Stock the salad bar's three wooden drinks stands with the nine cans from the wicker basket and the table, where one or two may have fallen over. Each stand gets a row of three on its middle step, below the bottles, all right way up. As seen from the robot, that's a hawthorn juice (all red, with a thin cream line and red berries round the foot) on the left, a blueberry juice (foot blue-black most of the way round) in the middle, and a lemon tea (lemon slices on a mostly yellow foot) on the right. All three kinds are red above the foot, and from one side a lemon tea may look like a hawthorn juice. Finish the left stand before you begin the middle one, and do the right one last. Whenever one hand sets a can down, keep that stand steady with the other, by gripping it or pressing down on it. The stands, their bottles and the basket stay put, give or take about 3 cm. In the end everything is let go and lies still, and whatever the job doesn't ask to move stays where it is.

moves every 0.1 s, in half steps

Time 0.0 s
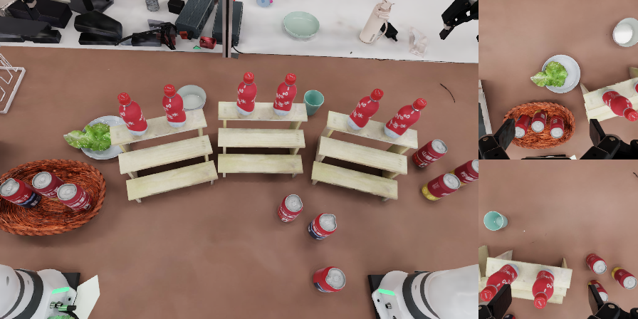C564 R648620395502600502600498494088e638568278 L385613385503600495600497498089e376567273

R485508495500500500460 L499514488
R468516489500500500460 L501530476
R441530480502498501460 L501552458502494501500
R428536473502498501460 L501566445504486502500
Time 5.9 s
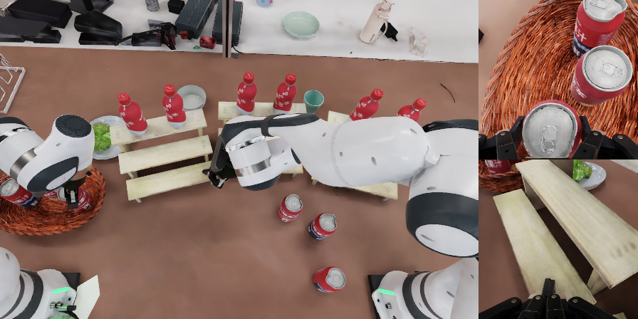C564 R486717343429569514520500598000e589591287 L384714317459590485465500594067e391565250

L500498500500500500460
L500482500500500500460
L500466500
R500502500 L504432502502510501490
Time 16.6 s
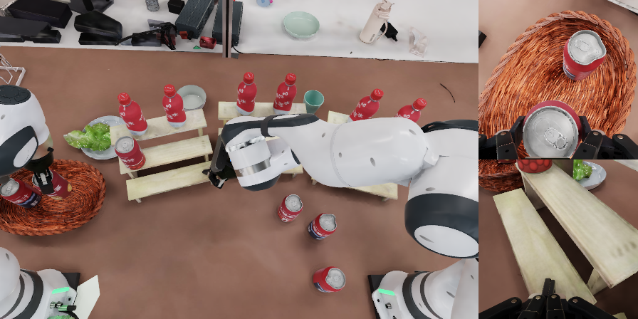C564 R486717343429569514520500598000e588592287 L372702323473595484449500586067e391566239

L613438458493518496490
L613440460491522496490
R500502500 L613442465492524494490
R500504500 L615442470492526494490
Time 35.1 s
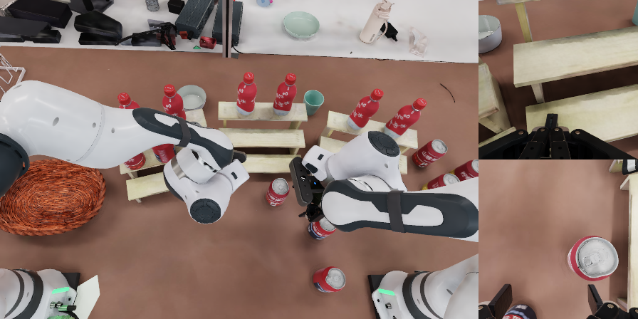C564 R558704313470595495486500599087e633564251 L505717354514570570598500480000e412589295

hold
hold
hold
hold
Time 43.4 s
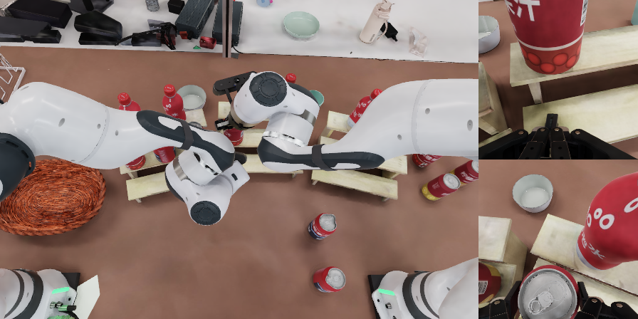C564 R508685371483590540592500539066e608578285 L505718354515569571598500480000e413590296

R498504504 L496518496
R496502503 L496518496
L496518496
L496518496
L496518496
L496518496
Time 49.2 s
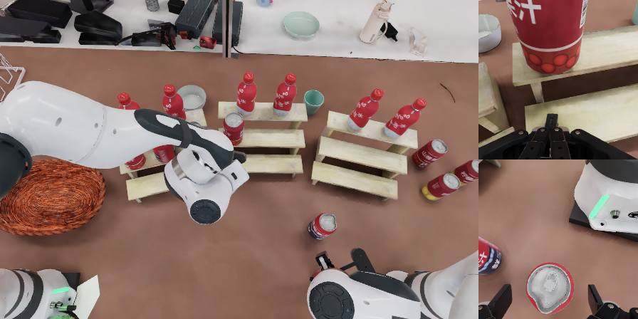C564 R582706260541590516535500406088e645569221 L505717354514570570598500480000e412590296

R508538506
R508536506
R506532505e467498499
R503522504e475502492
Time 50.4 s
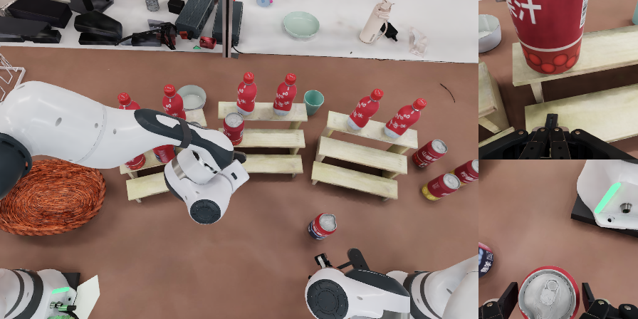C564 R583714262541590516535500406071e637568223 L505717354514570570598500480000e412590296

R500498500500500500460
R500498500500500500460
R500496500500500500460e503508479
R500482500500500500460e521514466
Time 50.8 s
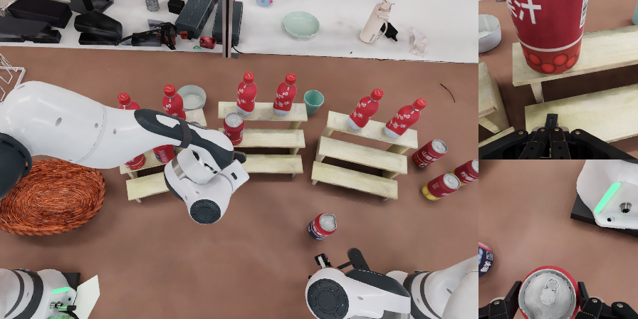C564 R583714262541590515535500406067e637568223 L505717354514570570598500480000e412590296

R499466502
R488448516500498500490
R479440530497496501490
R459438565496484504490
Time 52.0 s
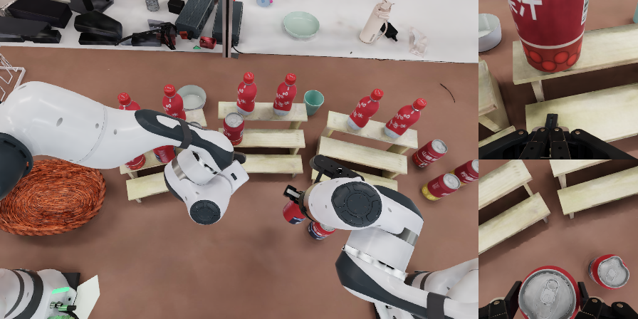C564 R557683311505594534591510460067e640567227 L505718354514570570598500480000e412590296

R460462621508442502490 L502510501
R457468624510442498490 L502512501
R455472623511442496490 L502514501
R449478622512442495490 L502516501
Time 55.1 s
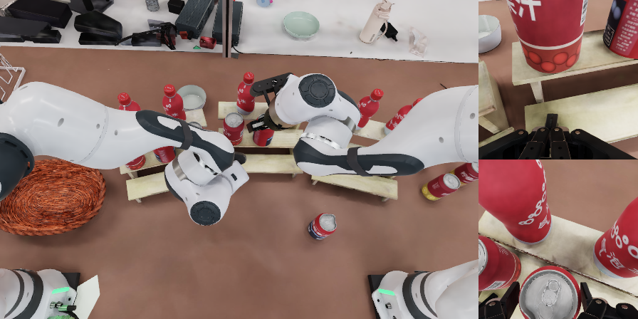C564 R532686372483590540592500539077e618571277 L505718354514569571598500480000e413590296

R507466490500500500515 L501518498
R522444478500502500506 L501518498
R537440467 L501518498
R570452459500512500500 L501518498
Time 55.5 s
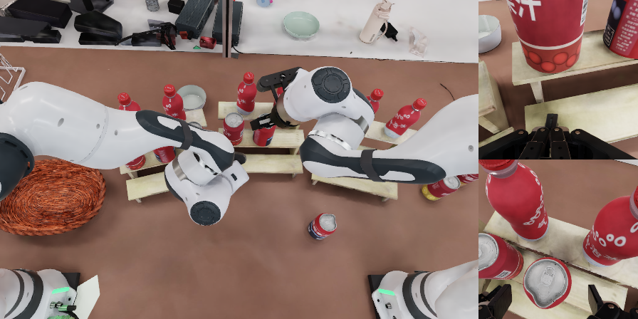C564 R537676368484590541593500537088e623567268 L505718354514569571598500480000e413590296

R593468452500522500500 L501518498
R617486449503540499500 L501518498
R624494448502554501500 L501518498
R629502452503562499500 L501518498
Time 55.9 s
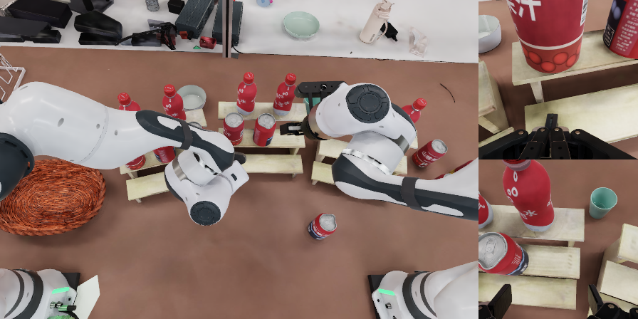C564 R561674358497590544600501504088e631564249 L505718354514569571598500480000e413590296

R628504454503566499500 L501518498
R629508457503566499500 L501512498
R628510458503566499500 L501506498
R627512460502566501500 L501500498
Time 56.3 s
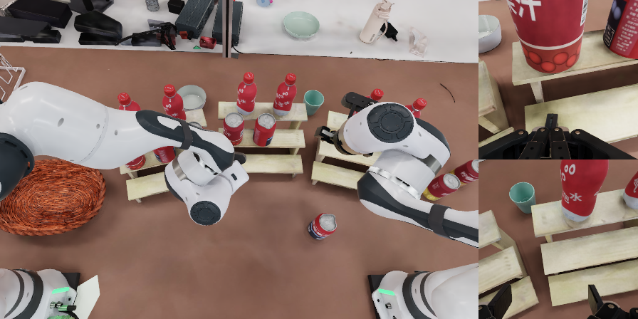C564 R588676349519589541589502455088e635565234 L505718354514569571598500480000e412590296

R627514460500564500500 L501494498
R628514463500562500500 L500494500
R628516467500562500500
R628518472500562500500
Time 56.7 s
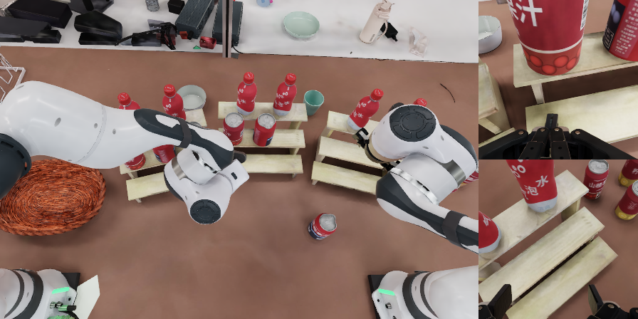C564 R612679343533589530563503422088e635568225 L505717354514570570598500480000e412589296

R630518475498562499500
R628520481498560499500
R629522483498560499500
R629526488498558499500
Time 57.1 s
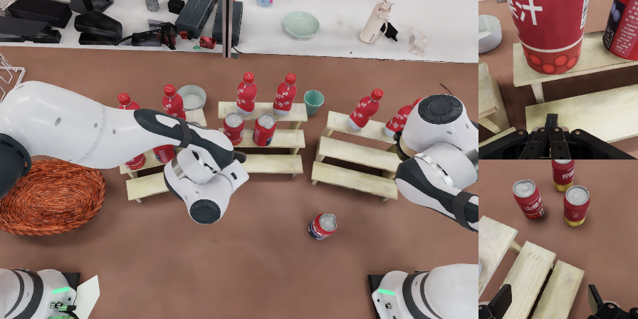C564 R642685338543590508515502401088e630567228 L505717354514570570598500480000e412589296

R629528492497558501500
R626526498498550499500
R626530498496542498500
R621534500499530497500
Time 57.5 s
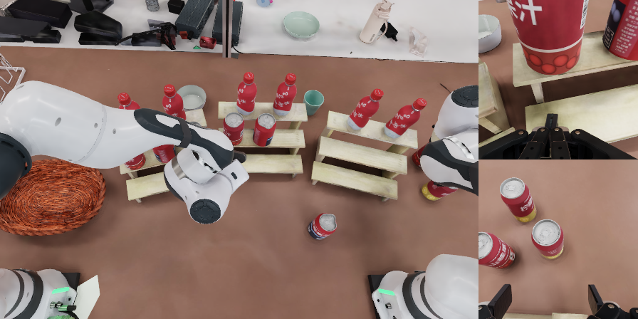C564 R666691337543590492482500402088e629564241 L505717354514570570598500480000e412589296

R618536500498520499500
R596538501500508500500
R574540499
R539538497
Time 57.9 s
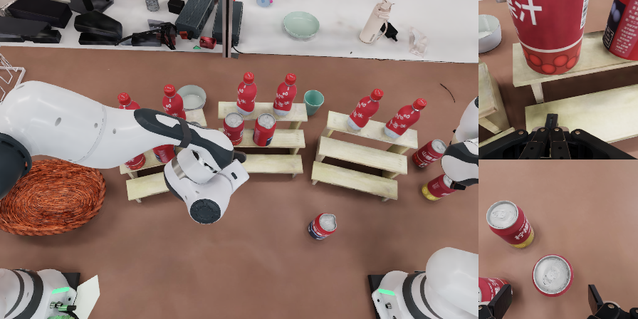C564 R687701336542590488473500404088e636564255 L505717354514570570598500480000e412589296

R524532496
R509516500
R505502498
R503494499
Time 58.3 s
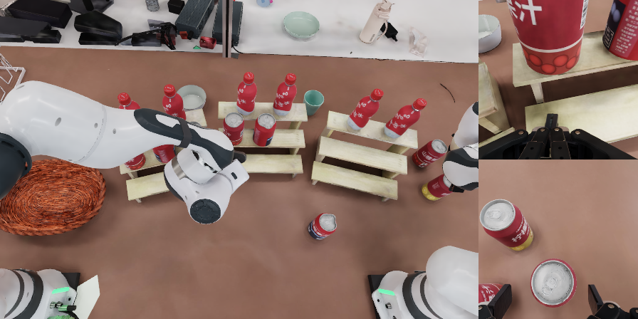C564 R689704336542590488473500404088e639564259 L505717354514570570598500480000e412589296

R502494496
R502496496
R502496496
hold
hold
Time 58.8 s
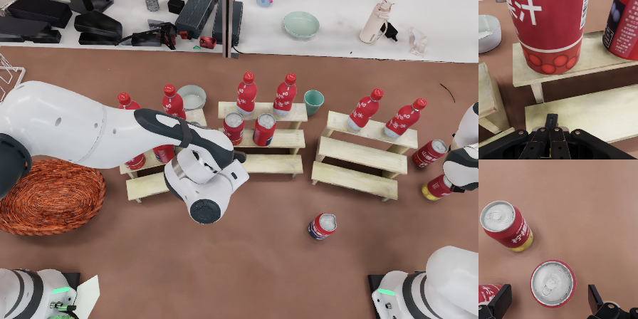C564 R689704336542590488473500404088e639564259 L505717354514570570598500480000e412589296

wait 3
R503510499
R505520498
R510534498
R512540499
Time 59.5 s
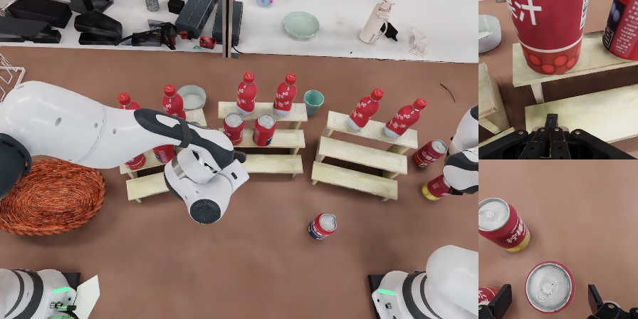C564 R690708335542590488473499404088e641564262 L505717354514570570598500480000e412589296

R513536500
R513530502
R510522503
R506518501
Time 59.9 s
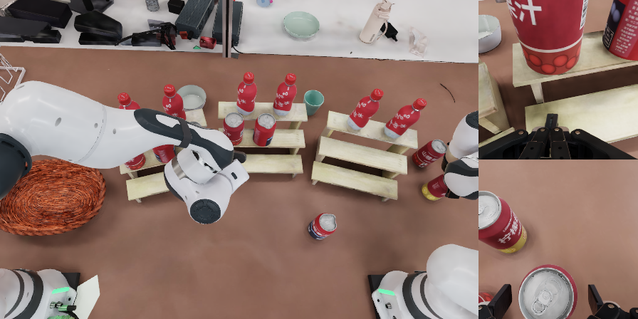C564 R692714334542590488473500404088e644565267 L505717354514570570598500480000e412589296

R504508502
R503502504
R503500504
hold
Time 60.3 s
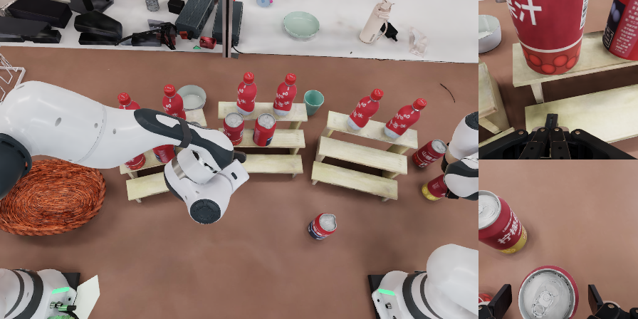C564 R692714335542590488473500404088e645566268 L505717354514570570598500480000e412589296

hold
hold
R501502503500500500460
R499504502500502500460
R499502502500502500460
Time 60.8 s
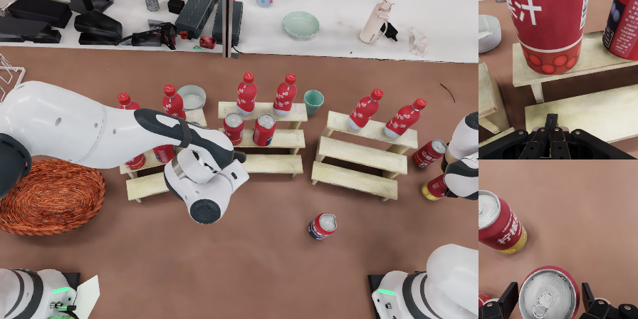C564 R692715335542590488473500404071e645566268 L505717354514570570598500480000e412589296

R500500500501500498460
R500496500501500498460
R500496500500500500460
R500478500500500500460
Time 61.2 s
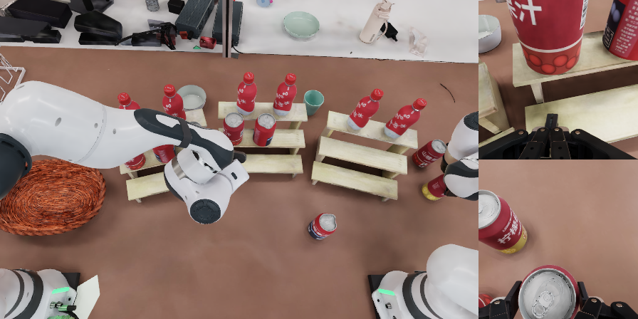C564 R692714335542590488473500404066e644566267 L505717354514570570598500480000e412589296

R500460500
R488428501500496500490
R475412501497492501490
R445400508497476501490
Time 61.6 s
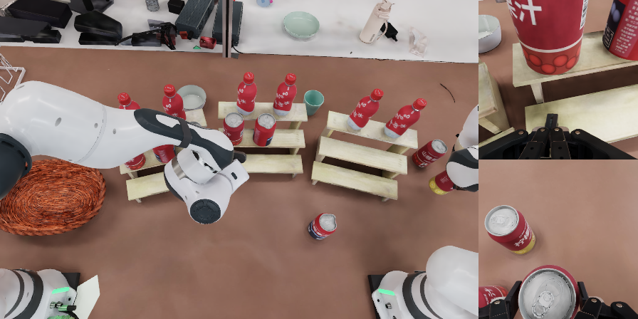C564 R689699336543590491480500402066e637564254 L505717354514570570598500480000e412589296

R420400514497462501490
R395412517499446502490
R391420517496434503490
R383436520496428503490 L500502500
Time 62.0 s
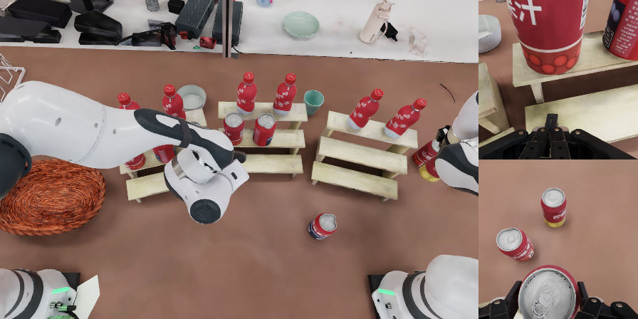C564 R671683341544590506517498401066e629566233 L505717354514570570598500480000e412589296

R378442520496426504490 L500504500
R372456524497426505490 L500506500
R372466524497428505490 L500506500
R370484525500428504490 L500504500
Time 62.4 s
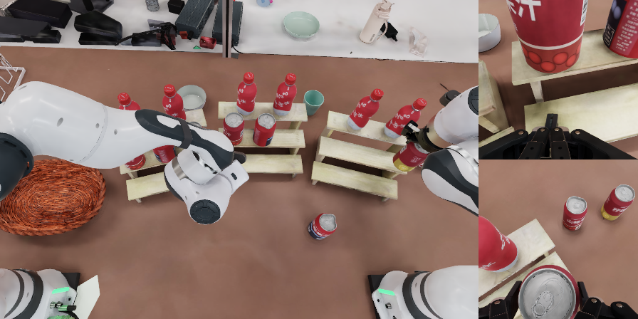C564 R640673347530591528573497431066e637570219 L505718354515570570598500480000e412590296

R367492526500428504490 L500506500
R366500527500428504490 L500508500
R366504532500430504490 L500510500
R367504539502430505490 L498512499
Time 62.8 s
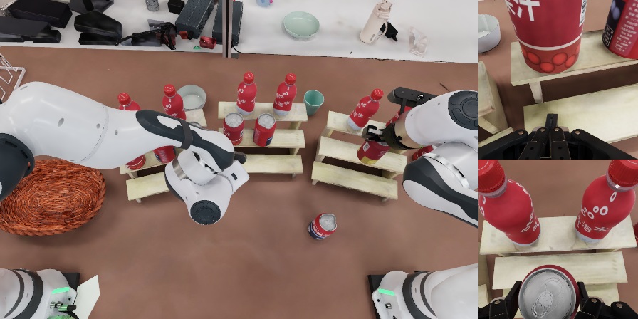C564 R615673352512591539596498473066e644568224 L505718354515569571598500480000e413590296

R367502539502430505490 L499514497
R367500539502430505490 L497516496
R368498542501430503490 L497518496
R369500544501438503490 L497518496
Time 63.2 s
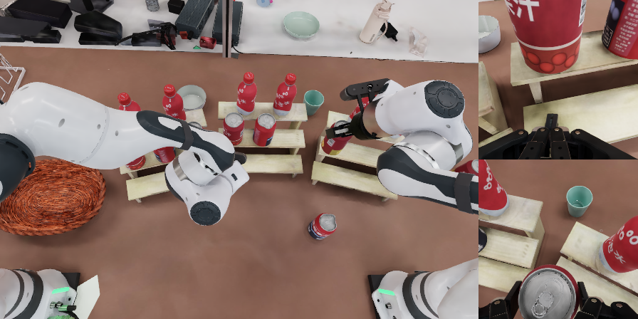C564 R583674360486591540595500532066e644564244 L505718354515569571598500480000e413590296

R368502546501446503490 L497518496
R380510548502462501490 L497518496
R396518549502478501490 L497518496
R433530541502490501490 L497518496
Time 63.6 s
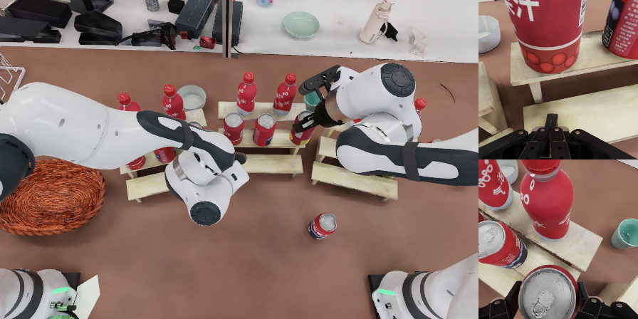C564 R560678369477590536584499555066e633564261 L505718354515569571598500480000e413590296

R462538528 L497518496
R490534515 L497518496
R494524508 L497518496
R495514502 L497518496
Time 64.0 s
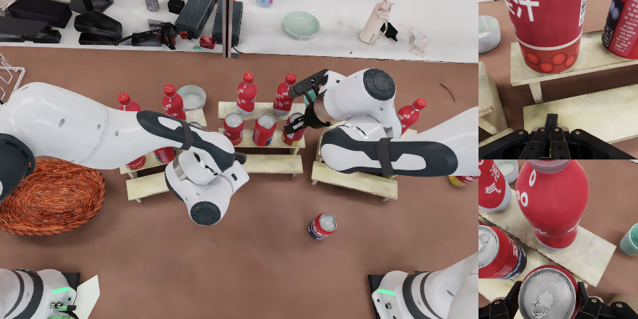C564 R557684372476590536583500555066e626566267 L505718354515569571598500480000e413590296

R497512501 L497518496
R497506501 L497518496
L497518496
L497518496
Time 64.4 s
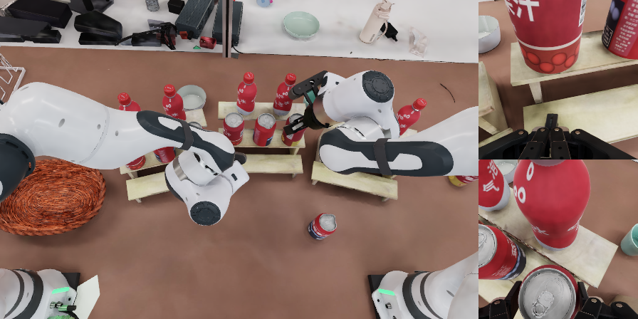C564 R557686372476590537583500555066e625567268 L505718354515569571598500480000e413590296

L497518496
L497518496
L497518496
L497518496
L497518496
L497518496
L497518496
L497518496
L497518496
L497518496
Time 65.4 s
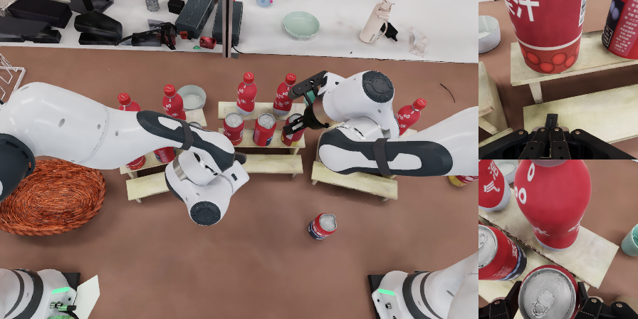C564 R557686372476590537583500555066e625567268 L505718354515569571598500480000e413590296

R500500500500498500522 L497518496
R500500500500498500522 L497518496
R505484494500500500522 L497518496
R508468488500500500516 L497518496
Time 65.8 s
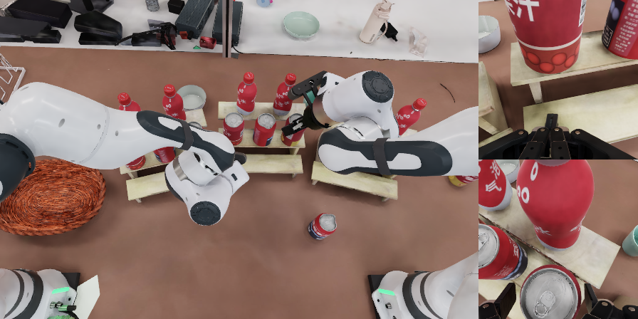C564 R556685372475590536583500556084e627566267 L505718354515569571598500480000e413590296

R524452461500508500507 L497518496
R534452436497516501500 L497518496
R538464418497534501500 L497518496
R527480446499530502500 L497518496
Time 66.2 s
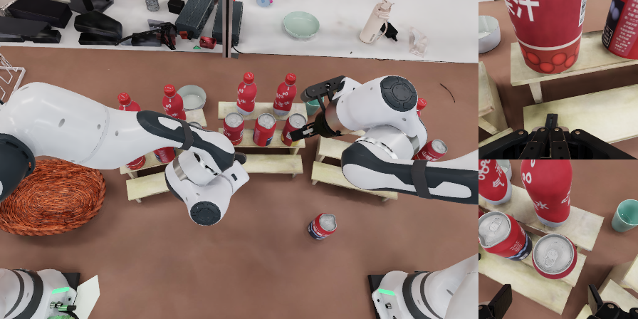C564 R562677359480590538591503542088e637564254 L505718354515569571598500480000e413590296

R527484442501538498500 L497518496
R531490424497562501500 L497518496
R537488398497574496500 L497518496
R529506396497578496500 L497518496
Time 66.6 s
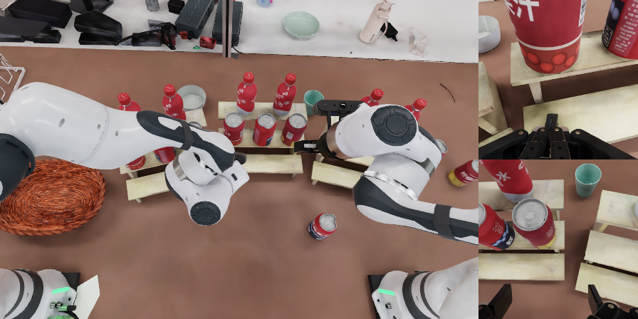C564 R568676342498592540600503496088e641564240 L505718354515569571598500480000e413590296

R521524403497578496500 L497518496
R514536409500576496500 L497512496
R516540410500574496500 L497506496
R520542410501576494500 L497502496
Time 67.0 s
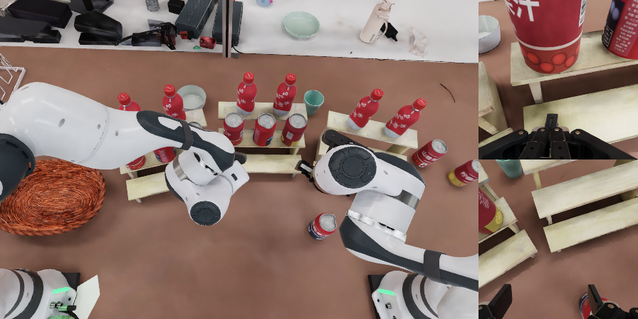C564 R571684322523592532581500442088e637565233 L505718354515569571598500480000e413590296

R522542410503576495500 L497496496
R525544414503572495500 L497496496
R527546413504568496500 L496496498
R527552431504546496500 L496498500
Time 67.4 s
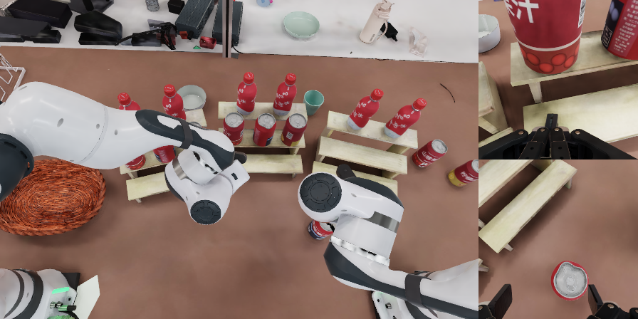C564 R577694303540590518542499409088e633565233 L505718354515570570598500480000e413590296

R525554450504524497500 L496498498
R520546481502510501500
R513538500
R505518507
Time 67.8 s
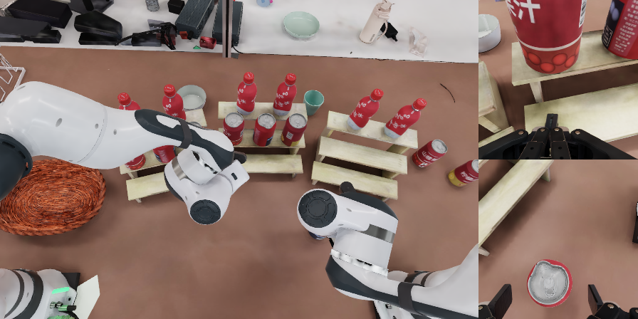C564 R580703298541590515535500406088e630565235 L505718354514570570598500480000e412589296

R502504505
R501494503
R501496503
R504496502
R503496504
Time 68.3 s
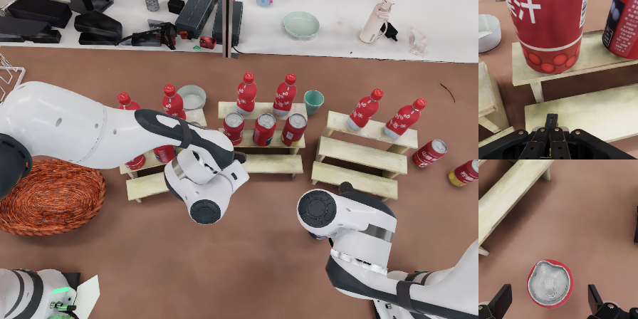C564 R580704299541590515535500406088e630565236 L505718354514570570598500480000e412589296

R503498504
R502500501
hold
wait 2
R501510503
